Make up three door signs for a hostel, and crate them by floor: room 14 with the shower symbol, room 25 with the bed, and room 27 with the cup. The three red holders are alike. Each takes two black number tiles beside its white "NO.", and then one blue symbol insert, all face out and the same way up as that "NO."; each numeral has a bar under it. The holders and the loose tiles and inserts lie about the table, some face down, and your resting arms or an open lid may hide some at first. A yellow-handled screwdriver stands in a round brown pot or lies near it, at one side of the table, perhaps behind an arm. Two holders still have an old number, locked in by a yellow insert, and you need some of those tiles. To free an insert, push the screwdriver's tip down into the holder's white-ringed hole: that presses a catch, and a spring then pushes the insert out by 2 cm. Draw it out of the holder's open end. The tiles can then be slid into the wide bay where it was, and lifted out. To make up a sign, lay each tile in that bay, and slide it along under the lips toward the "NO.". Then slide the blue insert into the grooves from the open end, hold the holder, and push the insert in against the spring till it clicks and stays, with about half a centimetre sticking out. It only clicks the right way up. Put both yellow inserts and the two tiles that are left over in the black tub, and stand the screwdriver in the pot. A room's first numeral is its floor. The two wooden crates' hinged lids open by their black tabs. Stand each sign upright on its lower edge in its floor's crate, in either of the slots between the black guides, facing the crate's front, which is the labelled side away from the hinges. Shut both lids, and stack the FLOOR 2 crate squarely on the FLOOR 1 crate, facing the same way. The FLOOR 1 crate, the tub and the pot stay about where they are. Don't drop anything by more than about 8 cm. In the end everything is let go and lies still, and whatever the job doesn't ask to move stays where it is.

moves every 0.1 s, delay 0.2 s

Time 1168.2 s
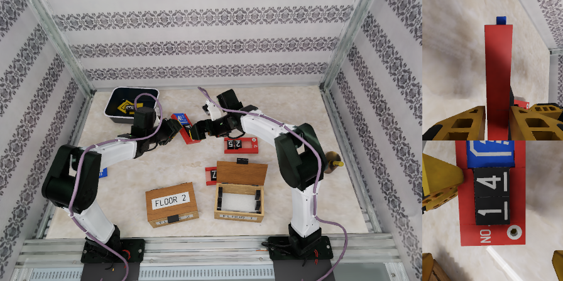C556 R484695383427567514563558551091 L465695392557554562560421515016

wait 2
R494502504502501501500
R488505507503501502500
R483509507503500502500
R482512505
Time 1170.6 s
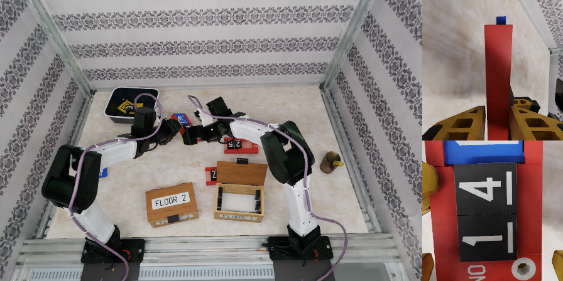C556 R476703385427567514563558551091 L465695392557554562560421515016

hold
hold
R500501499500499500469
R500500499500499500469
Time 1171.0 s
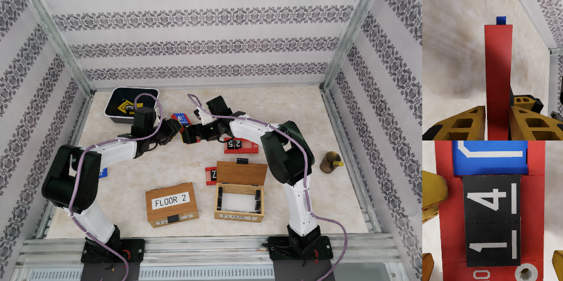C556 R476702385427567515563558551091 L465695392557554562560421514016

R500500499500499500483
R500500499500499500490
R500500499500499500490
R500500499500499500490
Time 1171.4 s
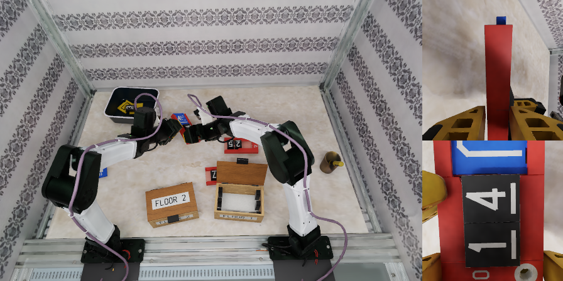C556 R476702385427567515563558551070 L465695392557554562560421514016

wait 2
L500500500500499500522
L500500500500500500522
L500501499499499500515
R500495500 L498506498497499501500
R500495500 L499506497497499501500
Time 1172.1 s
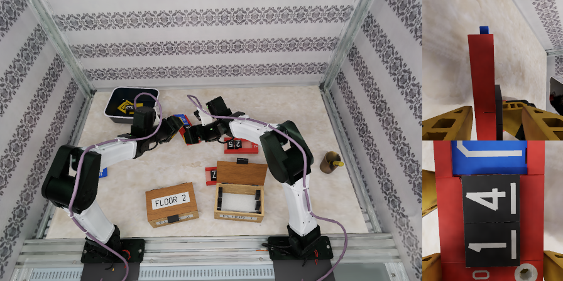C556 R476704385427567514564558551070 L466693393557552563559420513036

R500495500 L498506498497499501500
R500495500 L492504491496500501500
R500495500 L486503484494500502500
R499495500 L481496476494500502500
R499495501 L478494474495500502500
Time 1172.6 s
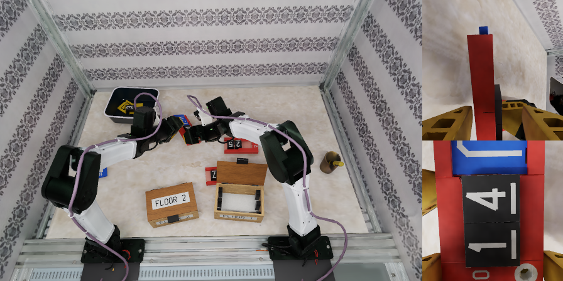C556 R476704385427568514563558552070 L465693393557553563559420513036

R499495501 L479497474495500502500
R499495501 L484505478494501503500
R499495501 L487508483495501503508
R499495501 L488509487496500503508
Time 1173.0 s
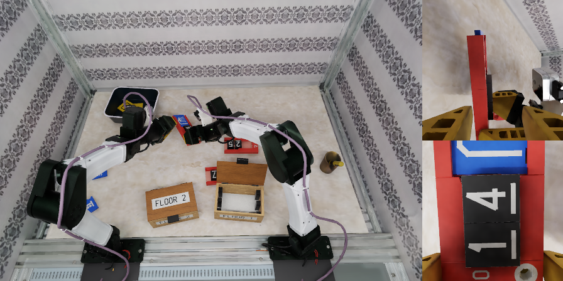C556 R476704384428568513563558552070 L459685387557551565558420513036

R499495501 L489508489497499502500
R499495501 L494511492497500502500
R499495501 L499514496496500502500
R499495501 L502517498496501502500
